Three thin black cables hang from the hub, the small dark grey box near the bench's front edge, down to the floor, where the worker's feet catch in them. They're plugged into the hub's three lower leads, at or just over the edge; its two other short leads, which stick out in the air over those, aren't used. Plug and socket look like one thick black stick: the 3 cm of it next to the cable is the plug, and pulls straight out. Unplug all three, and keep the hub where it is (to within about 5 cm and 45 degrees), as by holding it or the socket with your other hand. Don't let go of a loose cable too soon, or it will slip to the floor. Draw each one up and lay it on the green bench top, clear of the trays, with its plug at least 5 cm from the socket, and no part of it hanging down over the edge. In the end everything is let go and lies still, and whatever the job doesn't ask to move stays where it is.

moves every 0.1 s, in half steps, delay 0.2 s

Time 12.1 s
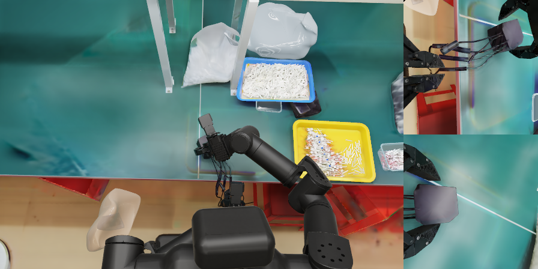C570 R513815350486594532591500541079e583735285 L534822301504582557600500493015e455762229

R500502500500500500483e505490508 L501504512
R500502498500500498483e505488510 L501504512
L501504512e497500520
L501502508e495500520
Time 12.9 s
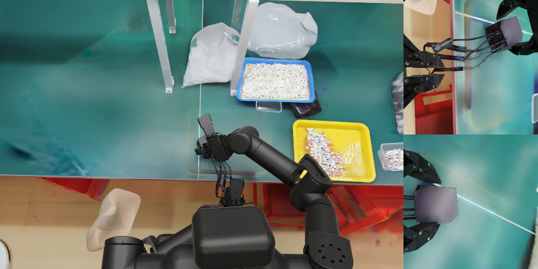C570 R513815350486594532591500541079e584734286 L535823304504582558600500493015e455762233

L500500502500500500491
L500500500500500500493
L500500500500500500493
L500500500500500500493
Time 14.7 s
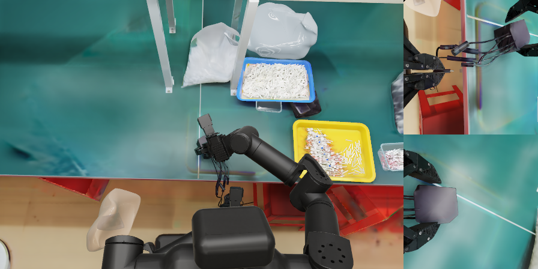C570 R512815350486594532591500541079e584734286 L533824295504582557600500493008e451761228

L478488500500508500493
L473484510502508500493
L475482512504506500493
L475484510502508500493
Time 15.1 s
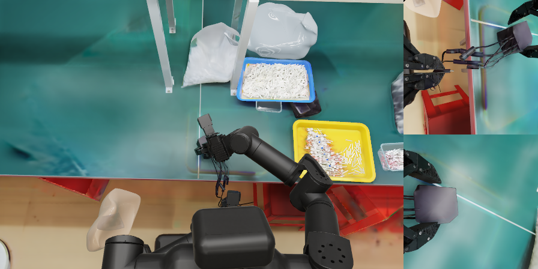C570 R512815350486594532591500541079e584734286 L530823294506582557599500489008e447761227

L475484510502508500493
L471482512504506500493
L480486507
L480488507502506500493
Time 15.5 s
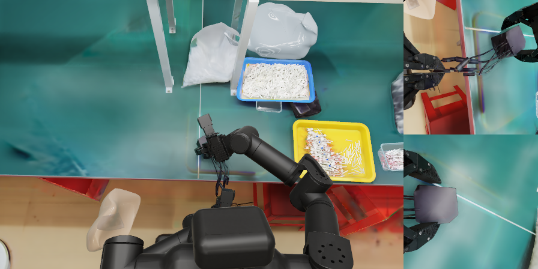C570 R512815350486594532591500541079e584734286 L525820295510581558599500483008e440759229

L479486510500508498493
L473484512502508500493e473492492
L473482514504506500493e477492490
L475484508500506500493
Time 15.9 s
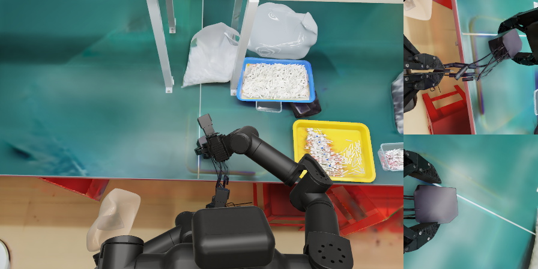C570 R512815350486594532591500541079e584734286 L520817297513580558598500478008e434758229

L473484510500506500493
L475482514504506500493
L473484512504508500493
L482488507
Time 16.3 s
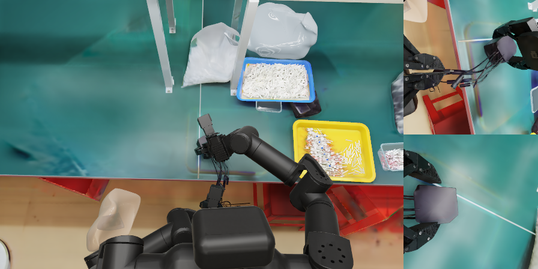C570 R512815350486594532591500541079e584734286 L516815298516580558597500474008e429756230

L454468523502514500493
L426446535504524498493
L402428563516508503493e411444511
L410422565524492502493e439454486
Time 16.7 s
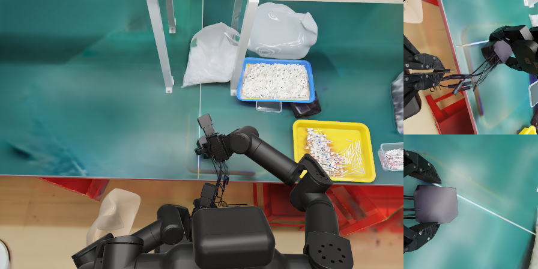C570 R512815350486594532591500541079e584734286 L507810301523580556593498463008e419751231

L426424558524484500493
L426424560524480500493
L433420565526478500493
L433422567526478502493
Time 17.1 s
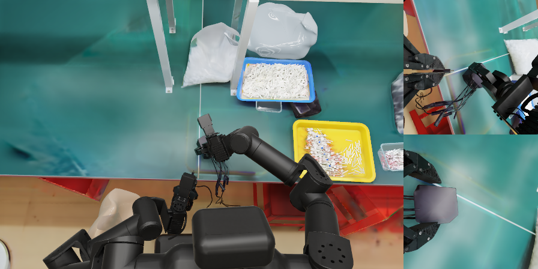C570 R512815350486594532591500541079e584734286 L491794314517569570596505473008e407742232

L435422567526478500493
L433420569528476500493e493492490
L433420567526476502493e499500492
L435420565526478500493
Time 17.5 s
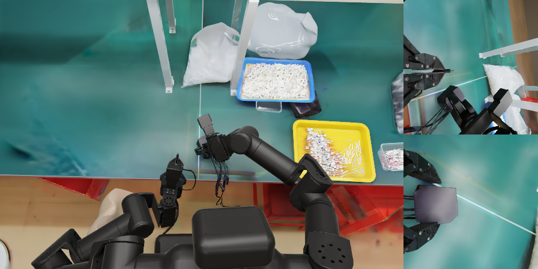C570 R512815350486594532591500541079e584734286 L477778328503555584599510490008e403738231

L435416567528478500493
L433420565526478500493
L431418565526476500493
L426416563528476500493e515516507
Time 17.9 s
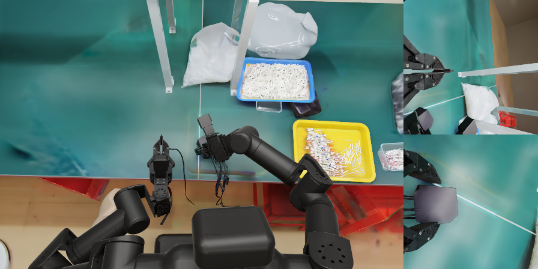C570 R512815350486594532591500541079e584734286 L464763341490539592599510507008e403738231

L426416558528476500493e518518505
L424418554528476500493
L423416550528476500493
L421416546528476500493
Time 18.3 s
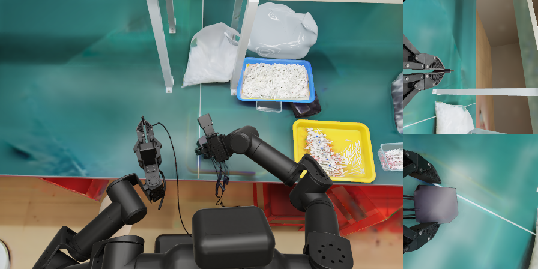C570 R512815350486594532591500541079e584734286 L449746353474520594596507525008e405740233

L419414542528476500493
L417414540528474502493e524520522
L416414536518482503493e510508521
L418418532508490501493
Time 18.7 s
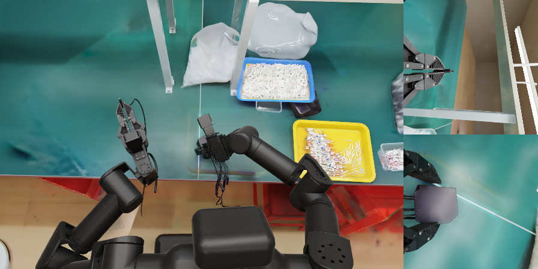C570 R512815350486594532591500541079e584734286 L431727362457501590590501543008e406741238

L410406527506492504493
L409408523506494504493
L407406517506492504493
L407410515506492504493e479474516
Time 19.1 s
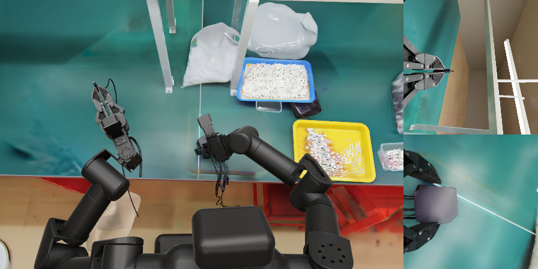C570 R512815350486594532591500541079e584734286 L414711368453498588588500547008e403738242

L409408511506492504493e481476513
L406412505506492504493
L406408503506492504493
L404412499504492504493
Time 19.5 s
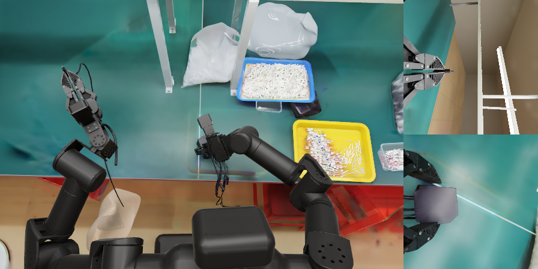C570 R512815350486594532591500541079e584734286 L397695370449494586586501551008e398731244

L404410497506492504493
L403412495506492504493
L405414493504494502493
L405412493504494502493
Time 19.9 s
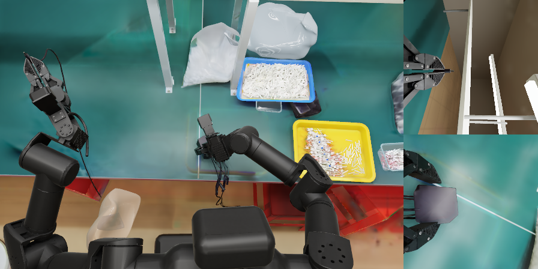C570 R512815350486594532591500541079e584734286 L380680370446491584584501554008e393724245

L405410493506492504493e483460515
L405412493506492504493e483458515
L405414493506492502493
L405412493504492502493
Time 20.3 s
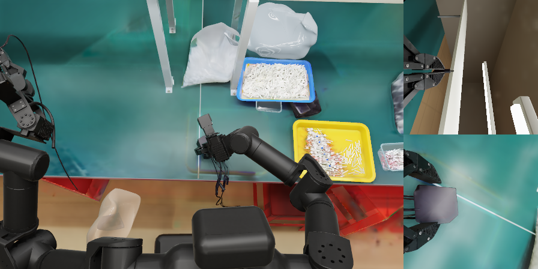C570 R512815350486594532591500541079e584734286 L362664370443488581582501557008e389715247

L407414495504492504493
L407414493504492504493
L407418495504494502493
L407414493504494502493
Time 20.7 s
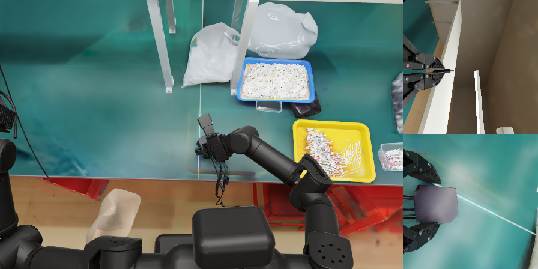C570 R512815350486594532591500541079e584734286 L344648369440485578579501561008e385701248

L417422496504494504493
L439448490502494504493
L433450489502492502493e509494543
L455458493
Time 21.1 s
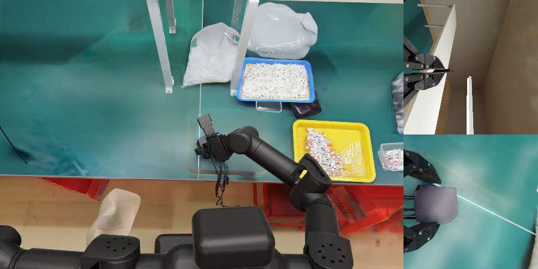C570 R512815350486594532591500541079e584734286 L328634368438483576577501563008e384688249

L452440497508498497493
L425424493506496502493
L425424493506496500493
L439432492506496500493
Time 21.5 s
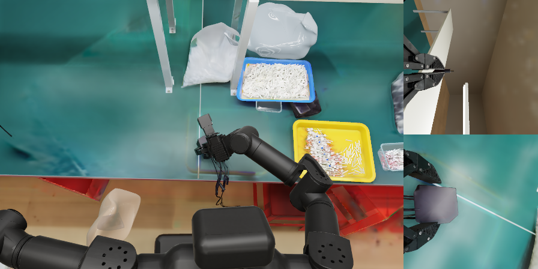C570 R512815350486594532591500541079e584734286 L315624368435481574575502566008e386685258

L468460494
L492482497
L500496498
hold
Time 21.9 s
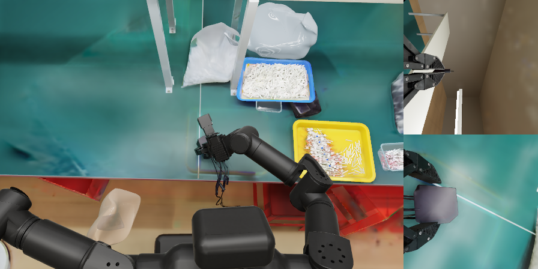C570 R512815350486594532591500541079e584734286 L308616367434479572574500567008e390679266

hold
hold
hold
hold
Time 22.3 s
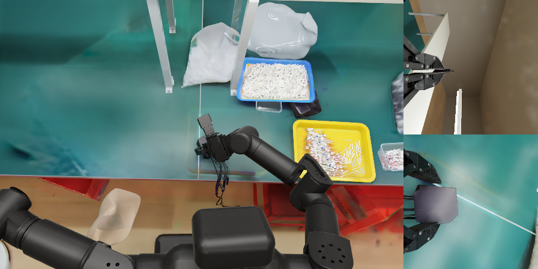C570 R512815350486594532591500541079e584734286 L308616367434479572574500567008e390679266

hold
hold
hold
hold
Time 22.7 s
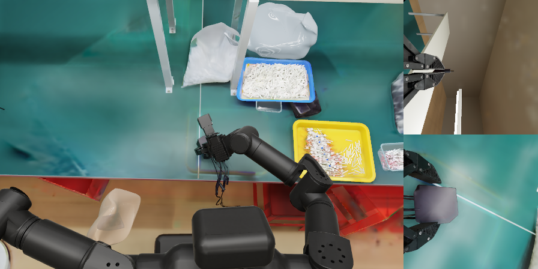C570 R512815350486594532591500541079e584734286 L308616367434479572574500567008e390679266

hold
hold
hold
hold
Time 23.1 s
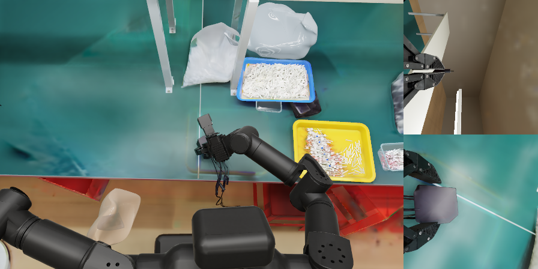C570 R512815350486594532591500541079e584734286 L308616367434479572574500567008e390679266

hold
hold
hold
hold
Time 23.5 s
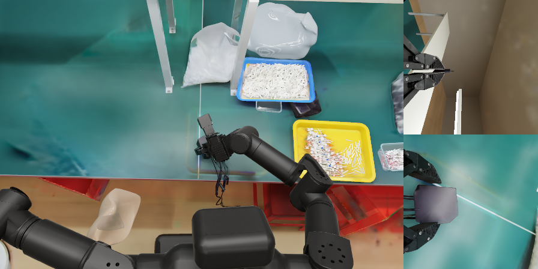C570 R512815350486594532591500541079e584734286 L308616367434479572574500567008e390679266

hold
hold
hold
hold
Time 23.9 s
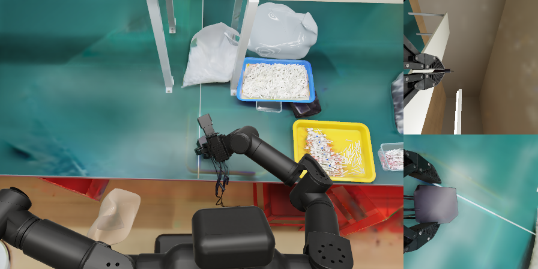C570 R512815350486594532591500541079e584734286 L308616367434479572574500567008e390679266

hold
hold
hold
hold
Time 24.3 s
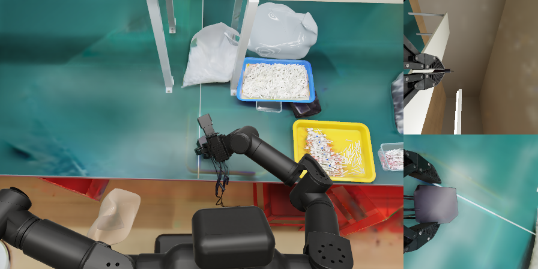C570 R512815350486594532591500541079e584734286 L308616367434479572574500567008e390679266

hold
hold
hold
hold
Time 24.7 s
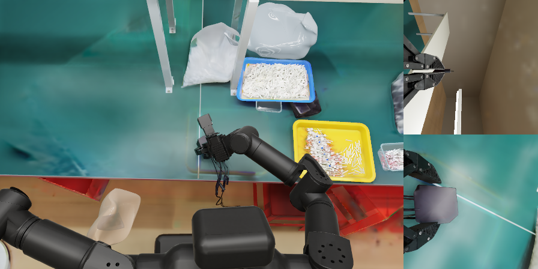C570 R512815350486594532591500541079e584734286 L308616367434479572574500567008e390679266

hold
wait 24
L519506517496508502493e500502498
L578530558486528507493e495512492
L662574607471554512493e491524483
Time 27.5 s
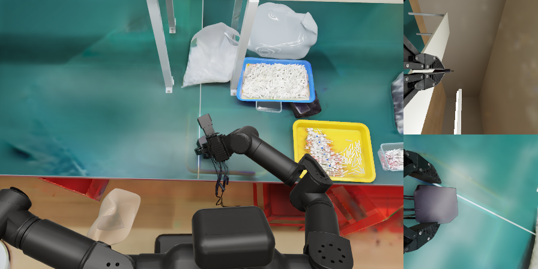C570 R512815350486594532591500541079e584734286 L309616368436479574575501566008e389680266

L742634631457576515493e486530475
L662600580469548510493e491520483
L689644558461554509493e490518479
L784718540442584506493e485522465
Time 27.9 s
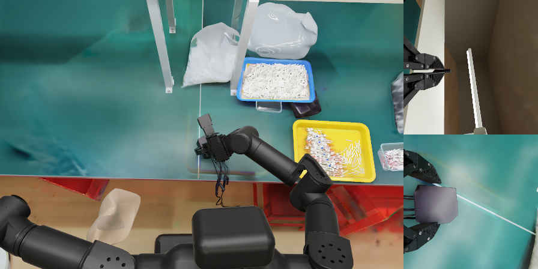C570 R512815350486594532591500541079e584734286 L345634389472494596594518529008e388684262

L704674523456558505493e492518478
L687684478454554501493e492514478
L729714429443568494493e490510469
L659658448460546497493e495508482
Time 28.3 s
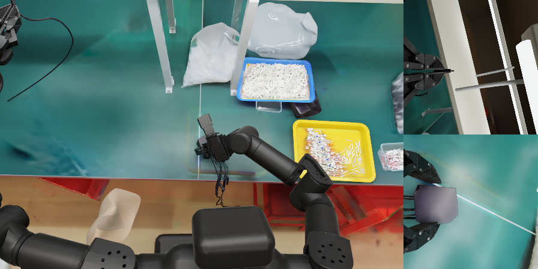C570 R512815350486594532591500541079e584734286 L390668392518525595595520477008e386687258

L606620440468532498493e497504486
L586588440474526496493e497500486
L554558464482516499493e500502496
L506514494
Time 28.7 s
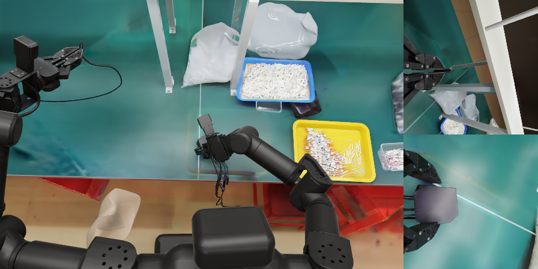C570 R512815350486594532591500541079e584734286 L421698379546548575583506445008e385688254

hold
hold
hold
hold
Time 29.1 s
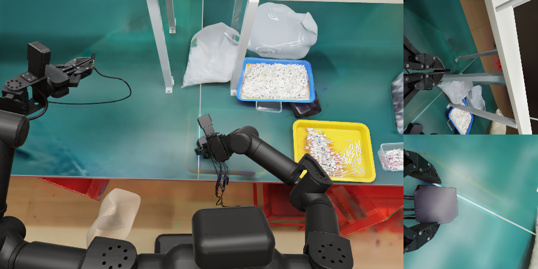C570 R512815350486594532591500541079e584734286 L422699378547549573582506443008e385688254

hold
L502510506e500504504
L512538525496500496493e508516522
L526582548491502493493e517532545
L545626567487504491493e529548566
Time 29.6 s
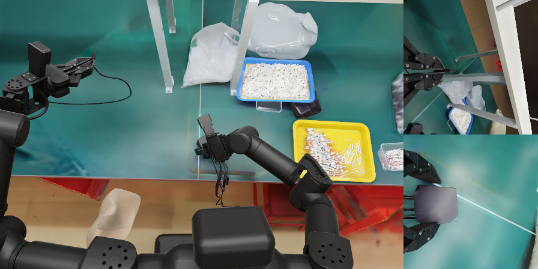C570 R512815350486594532591500541079e584734286 L422702380547550573582504443008e386690257

L567668573481506491493e544560581
L595704571476508496493e561568594
L622728557474512502493e577572595
L643736538476516508493e593572592
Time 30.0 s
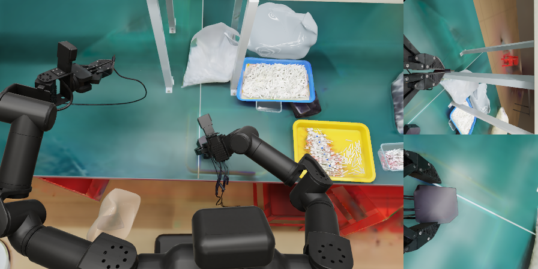C570 R512815350486594532591500541079e584734286 L435733394552555565580494441008e395701271

L657740511477520514493e606570583
L663732486479524518493e616564572
L660708468483528521493e619556562
L645680455488530525493e618546548
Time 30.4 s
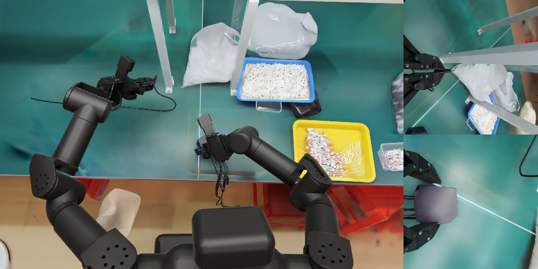C570 R512815350486594532591500541079e584734286 L466780399554568548572491431008e414714288

L627646451492528525493e607536534
L601612455495526520493e590528522
L572578465497520516493e569520513
L540548475499512510493e540512505
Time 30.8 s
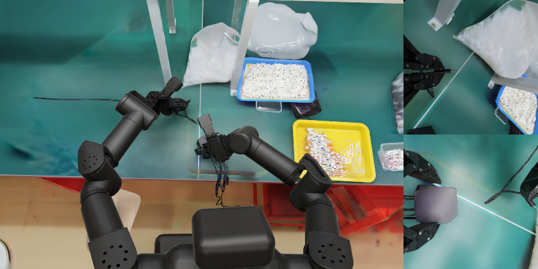C570 R512815350486594532591500541079e584734286 L493809391551579534558498418008e434722296

L515522487500504504493e514506501
L500512494
L498508494
L498506494
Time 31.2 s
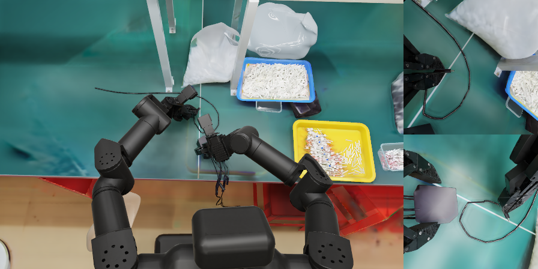C570 R512815350486594532591500541079e584734286 L498815388549581532554501416008e441723297

L498506494
L498506496
L498506496
L498504496
